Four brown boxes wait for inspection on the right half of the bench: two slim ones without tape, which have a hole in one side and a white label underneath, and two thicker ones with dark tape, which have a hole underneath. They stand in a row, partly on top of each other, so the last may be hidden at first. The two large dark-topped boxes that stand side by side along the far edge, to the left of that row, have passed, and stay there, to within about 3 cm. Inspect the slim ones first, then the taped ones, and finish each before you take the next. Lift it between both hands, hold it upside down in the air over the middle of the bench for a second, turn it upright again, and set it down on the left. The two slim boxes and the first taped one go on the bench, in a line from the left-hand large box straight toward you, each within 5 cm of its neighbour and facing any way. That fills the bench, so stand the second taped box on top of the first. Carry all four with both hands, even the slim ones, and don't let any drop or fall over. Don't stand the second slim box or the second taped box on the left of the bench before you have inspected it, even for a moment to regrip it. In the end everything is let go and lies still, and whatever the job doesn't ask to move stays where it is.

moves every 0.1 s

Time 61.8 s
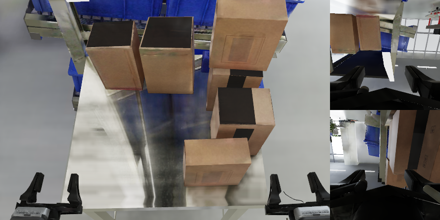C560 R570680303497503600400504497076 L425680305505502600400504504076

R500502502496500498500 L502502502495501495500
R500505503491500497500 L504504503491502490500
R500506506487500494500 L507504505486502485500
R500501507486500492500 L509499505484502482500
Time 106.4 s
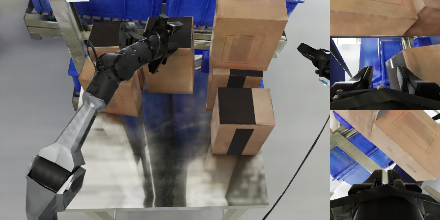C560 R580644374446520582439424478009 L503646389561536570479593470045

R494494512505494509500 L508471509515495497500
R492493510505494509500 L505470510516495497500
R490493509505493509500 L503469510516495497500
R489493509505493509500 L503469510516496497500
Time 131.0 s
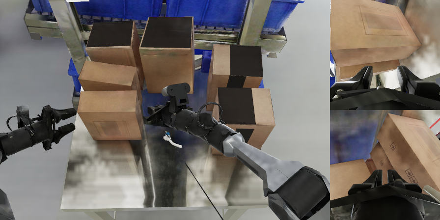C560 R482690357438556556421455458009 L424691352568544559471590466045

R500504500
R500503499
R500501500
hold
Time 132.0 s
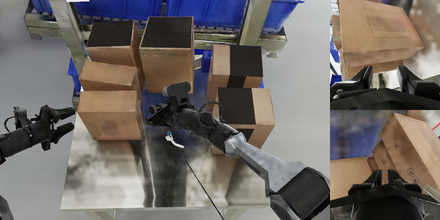C560 R484690358439556556421460455009 L424688350567543561472590468045

R510460500517493494500 L483482498502487507500
R513447500521491493500 L476477497502483508500
R518439498522489491500 L475469496503481506500
R521436497521488490500 L476464496503480504500
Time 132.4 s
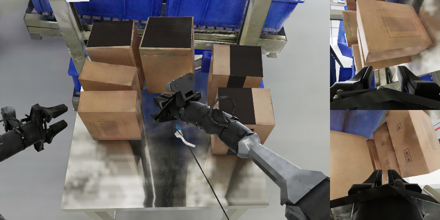C560 R489674358437549561424478439009 L423675346560540570473592470045

R525437496520487488500 L487460497505484504500
R529439495519488487500 L496459499505489505500
R535445495514491492500 L506461501506494508500
R540450495509495498500 L514461503507498510500
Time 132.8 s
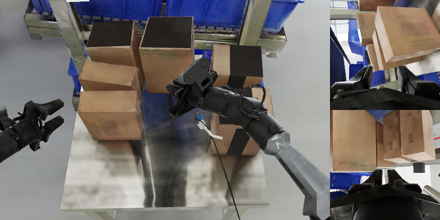C560 R499656356435546560432499427009 L428660341557537573471593476045

R541462496504499502500 L518467505506500510500
R539470497500501505500 L518472508505500509500
R535477498499502506500 L516477510505499508500
R536482499497503507500 L517481514505500506500
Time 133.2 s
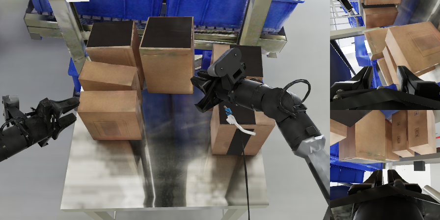C560 R514647355435544562431500428009 L441651337564539566462591484045

R537485499497504509500 L520483517504501505500
R538488499496505510500 L522484520504501505500
R537493499495505512500 L523486522503501504500
R536496500495505513500 L524489524502501504500
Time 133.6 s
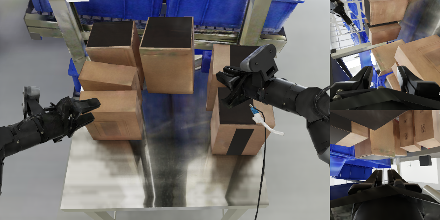C560 R529642354437541566426494433009 L454647333573542554456589491045

R536497500495505514500 L525491526502501503500
R523498500496503511500 L514493528503497502500
R523500500496504512500 L515494530504496502500
R526502500496504514500 L521493530504497502500
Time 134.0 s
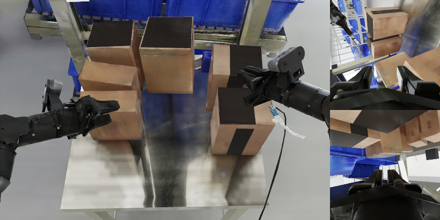C560 R539641353439538569422488438009 L464646331578545544453588493045

R532503500495505516500 L528493530503499502500
R522502501496503514500 L519492532504495501500
R521504501497503514500 L521494534504495500500
R524506500497504515500 L526495533504496500500
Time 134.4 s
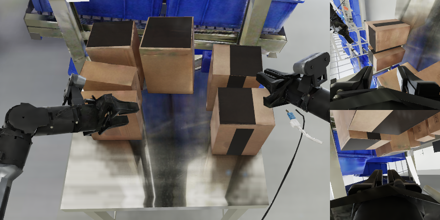C560 R552643353442534574419478446009 L476647330582549530450586496045

R529508500497505516500 L533495533505497500500
R519505500498503515500 L523494534506494500500
R518510501497502515500 L525495536506493499500
R519515501497502516500 L530496537505493499500
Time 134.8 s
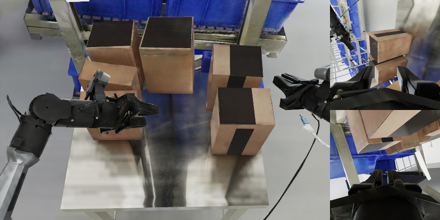C560 R563647352447531579416471455009 L487648329583552519447585498045

R524520501496503517500 L537498537505495499500
R514515502497501515500 L525496537506492498500
R512519502497501514500 L526498537506492498500
R512524501497501513500 L531500537505492497500
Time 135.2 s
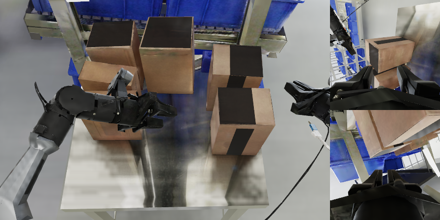C560 R570652352450531581415465461009 L495652329583554511446584497045

R513527500497501513500 L535501537505493497500
R512532500497501514500 L535504538502492496500
R509534499497501514500 L535506539499491494500
R505530499497500514500 L531504538499490493500
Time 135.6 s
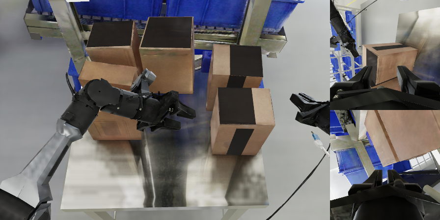C560 R578666350455534583414459470009 L507659331583556500444583492045

R501531499497498512500 L525510539496488493500
R499533498496498511500 L520515540494486493500
R497531498496497511500 L516515540494485494500
R494530498496497511500 L511516541494483495500
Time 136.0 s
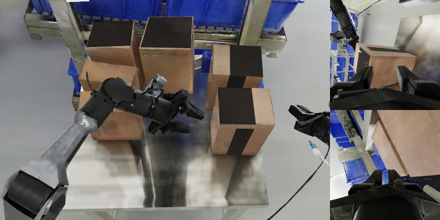C560 R580678349455539581415455474009 L513668335584554492446581477045

R492526499497497511500 L506514542496482496500
R491523499498496511500 L503511542497481496500
R490517500499496511500 L502509540499481497500
R490512500500496511500 L501508538499482497500
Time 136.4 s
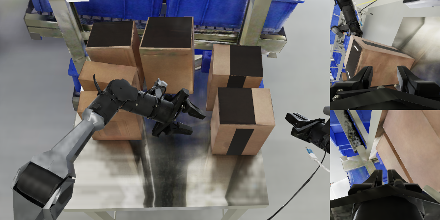C560 R581686348454542578415453475009 L514674337585553491448578466045

R489507500500497511500 L500506535500483497500
R488505500501497511500 L500504533500484498500
R488503500501497511500 L500503532501484498500
R488503500501496511500 L500502532501484498500
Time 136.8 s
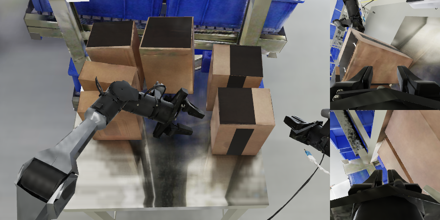C560 R581690347454544577415452476009 L514678340585551491450575456045

R487502500501496511500 L499502531502485498500
R487502500501496511500 L499502531502485499500
R487500500502496511500 L499500530503486499500
R487498500502497511500 L499498529505486500500
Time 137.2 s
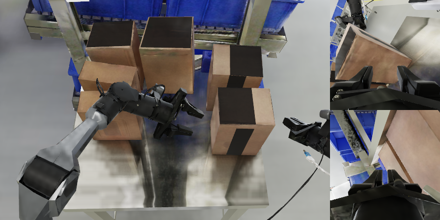C560 R581692347453545576416452476009 L514681341586550491452573451045

R487496500502497511500 L499496528506487500500
R487495500502497511500 L499495528507487500500
R487494500503497511500 L499495527507488500500
R487494500503497511500 L499495527507488500500
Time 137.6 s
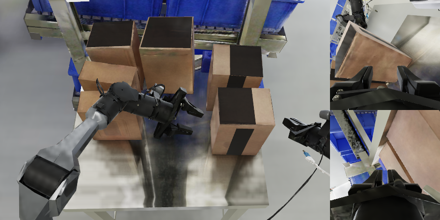C560 R581693348453544576416450477009 L514681342586550492453573450045

R487493499503496510500 L499495525506489500500
R488492499503496507500 L499495522506490499500
R490492498502496505500 L500495517505492499500
R493494498502497503500 L500495513504494500500
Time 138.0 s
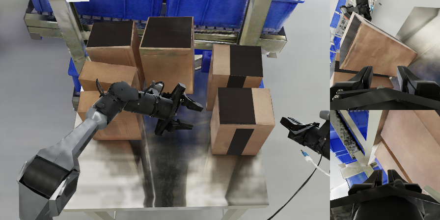C560 R579692348449540576420446475009 L514681346587550499457574449045

R495497499501498502500 L499497507503497500500
R498499499 L499497503
L500498501
hold
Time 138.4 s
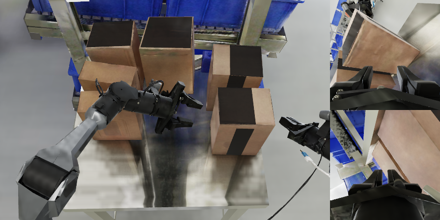C560 R578691348447539576421445473009 L514680348587550503458575449045

hold
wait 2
R494500500500498502500 L505505499500498500500
R487499499501496503500 L511510498499495499500
R482498498502495505500 L514515497498492499500
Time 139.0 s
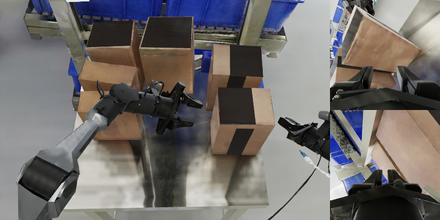C560 R576691347445537575423443472009 L515682348586550506460576448045

R480497498502495505500 L517517495498492499500
R480497498502495506500 L518516495498492499500
R480497499502495506500 L517516495498492499500
R482497500502497503500 L517514496499495500500
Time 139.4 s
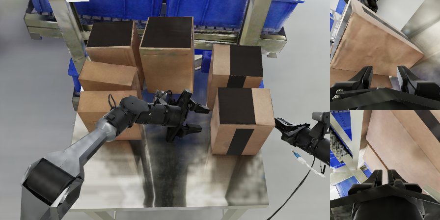C560 R571691347441534573427440469009 L520687347586549513466575443045

R482495500502498500500 L517512498500499502500
R481492497503497500500 L516510493499502501500
R481489495503496501500 L516510489497503501500
R482488495503496501500 L514509485497504501500
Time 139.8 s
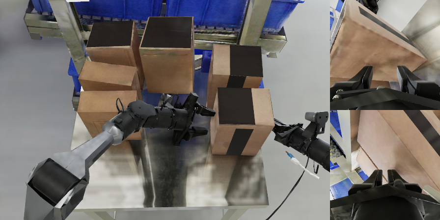C560 R566690347438532572429439466009 L524689346586549515467575443045

R481486494503495502500 L514508483497505500500
R482483494502495502500 L513500482497506499500
R483480493502494503500 L513493481497508497500
R482474493501494504500 L510484482497508496500
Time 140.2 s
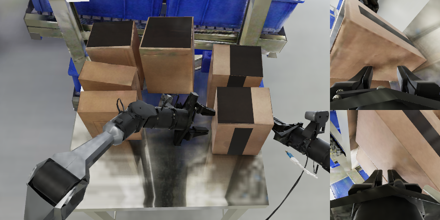C560 R565688346440532573428439468009 L524688346586548515468575441045

R480468493502493504500 L508474482498509494500
R479460494502493505500 L506465482498509493500
R479455495502494505500 L504460482499509493500
R477450495501495507500 L501457481499508493500
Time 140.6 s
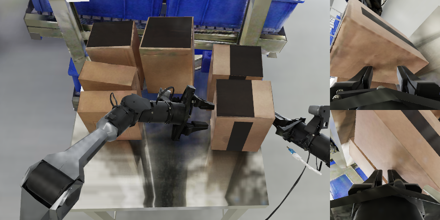C560 R564681346439531573430437468009 L523680346589543513472576441045

R476448495501495508500 L498456480499508493500
R474445496501495509500 L495457480499508495500
R473442497501495509500 L492459481499507496500
R470440497501494510500 L489457482499505497500
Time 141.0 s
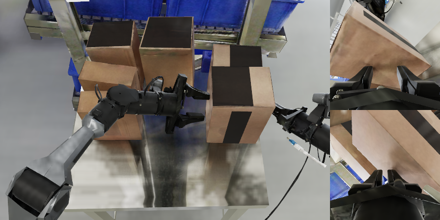C560 R558664346436525572436430468009 L518663345592536512477578442045

R468438498501494511500 L487456483498504497500
R466437499501493511500 L485455485498502496500
R464436499501492512500 L484455487497501496500
R463438502500492513500 L483456489497499496500
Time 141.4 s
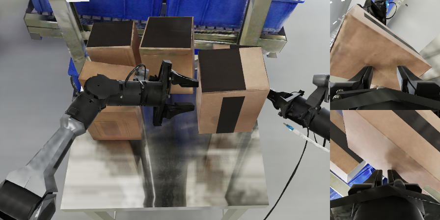C560 R551650347430519569444424466009 L512649344594532514482579442045

R463440505499492514500 L482457492497498496500
R462438506499491515500 L482459494497496496500
R462436507499491516500 L482460497497495496500
R462436507499490516500 L483462499497495496500
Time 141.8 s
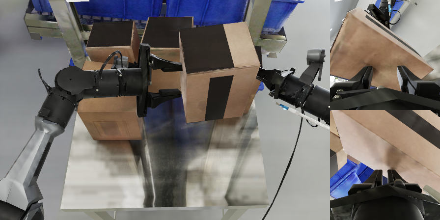C560 R539632351422510561460416463009 L501630343594527522491580441045

R462435505500490517500 L484464501498494495500
R463438504499491516500 L485465503498493494500
R463440503499492515500 L486465505499493492500
R465443503499493515500 L488464507499493490500
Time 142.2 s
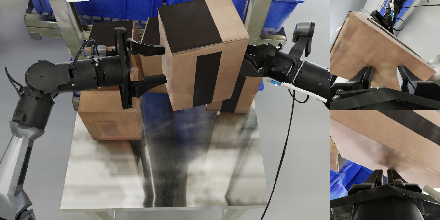C560 R530619354415503553474411463009 L494617343593521529500581442045

R468445503499494514500 L489464509500492489500
R472449504499496513500 L491467510500493488500
R475452504499498513500 L492470511501493488500
R481460502500500511500 L495480514500494489500
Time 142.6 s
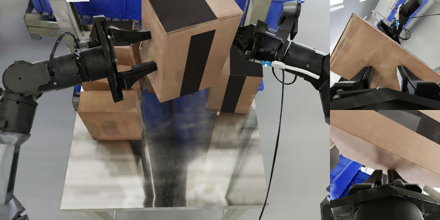C560 R522610358411497546486407467009 L489605342593511536511583446045

R487466500502502509500 L497487516500495491500
R490469499503502507500 L499491517499495492500
R491470498503502506500 L498493519500495492500
R491471497503503506500 L497493520500495492500
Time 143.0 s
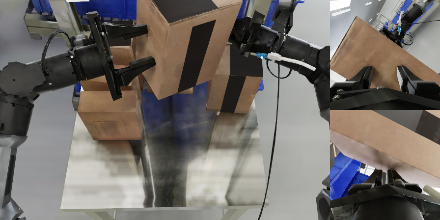C560 R519607360411494545491405470009 L488600341593504536517584448045

R493473496504503506500 L498497520499495494500
R494475495505503505500 L499500522498494495500
R495476494505503504500 L499502522498494496500
R496475494505503504500 L499502522498494496500
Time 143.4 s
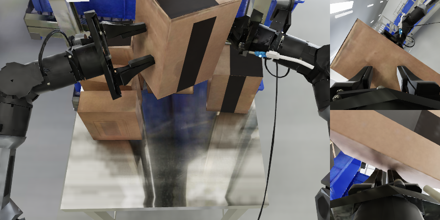C560 R518607360411494545491405471009 L488599340593502537518584448045

R496474494505503504500 L499502522498495496500
R496474494505503504500 L500503522497495496500
R496479494505502504500 L500504520498495497500
R497484493503501503500 L501505517498496498500
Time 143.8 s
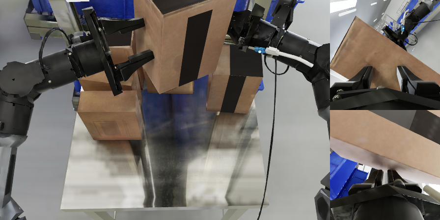C560 R518604362413491548492405469009 L487598343592500540522583449045

R496489491503499501500 L501505511
R495494491502498499500 L502503505
R494498491501497499500 L502502501
R494500492501497499500 L502502500
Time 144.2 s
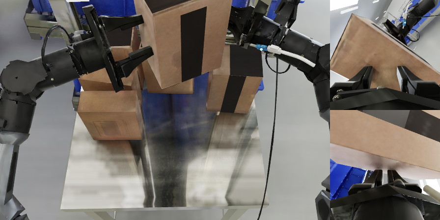C560 R519601362414488550494406468009 L487599346591500542524583449045

R493501492501497499500 L503502500
R493501492501497499500 L502502500
R493502492501497498500 L502502499
R493503493501496498500 L503502499
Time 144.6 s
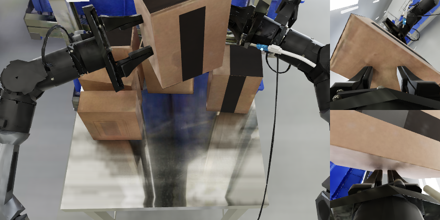C560 R519600361415488551494406467009 L487599346591500542524583449045

R493504493500496498500 L503502499
R493504493500496498500 L503502499
R493504493500496498500 L503502499
R493504493500496498500 L503502499
R493504493501496498500 L503502499517501509500
R493504493501496498500 L503502498535500517500
R493504493500496498500 L503501498549500524500
R492504493500496498500 L503502498554500527500
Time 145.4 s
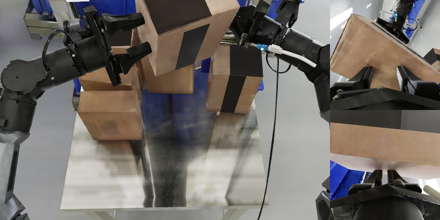C560 R520600361415488551494406467009 L487598346590499543512596476045

R492504493500496498500 L503502496555500528500
R492504493500496498500 L504503495555500528500
R493504493500496498500 L504503494556500529500
R493504493500496498500 L505504494556501530500
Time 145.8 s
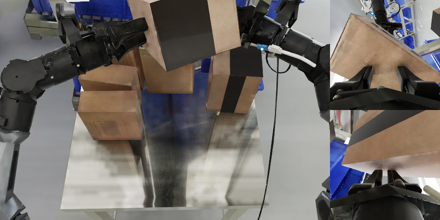C560 R519600361415488551494406467009 L487598346590498544484592537045

R493504493500496498500 L505505494556501530500
R493504493500496498500 L505506494555501530500
R493504493500496498500 L505507495555501531500
R493504493500496498500 L504507495555501531500
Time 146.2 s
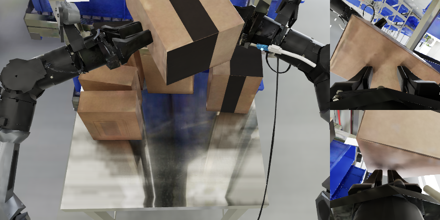C560 R519600361415488551494406467009 L487598346590498543462545581045

R493504493500496498500 L504507496556500531500
R493504493500496498500 L504507496556500530500
R492504493500496498500 L503506496556500530500
R493504493500496498500 L504506496555500530500
